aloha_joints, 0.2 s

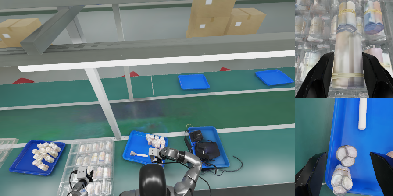R joints -71 -50 53 -22 57 64 24, 250 -23 106, 8 49 -87, 99 -17 0, 54. L joints 29 58 64 -5 -38 52 -45, 183 413 143, 76 0 -64, 2 -100 2, 35. Camera -73 20 1116, 67 -2 -74, -6 -100 -3
[0.501, 1.019, 1.113, -0.091, -0.659, 0.900, -0.782, 0.43, -1.245, -0.876, 0.931, -0.376, 0.993, 1.122, 0.412, 0.66]

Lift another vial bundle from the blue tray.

[0.495, 1.006, 1.094, -0.088, -0.652, 0.878, -0.774, 0.24, -1.234, -0.871, 0.942, -0.369, 0.979, 1.109, 0.412, 0.55]
